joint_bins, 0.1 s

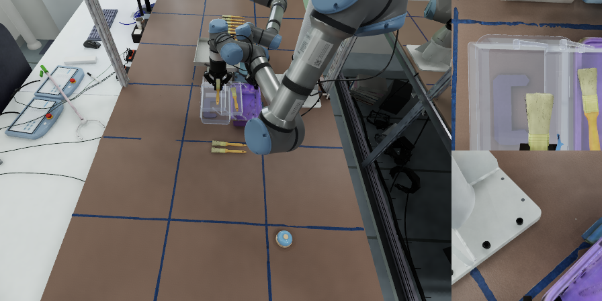R joints 18 -49 89 -72 123 -58, 215 41 58, -33 28 -90, 64 77 0, 22. L joints -37 -124 -108 -79 -114 25, 429 177 162, 0 0 -100, -100 -2 0, 21. Camera 380 1118 1009, 0 -56 -83, -100 -3 2

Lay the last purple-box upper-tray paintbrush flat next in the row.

128 128 128 128 128 128 0 125 139 121 125 126 105 0
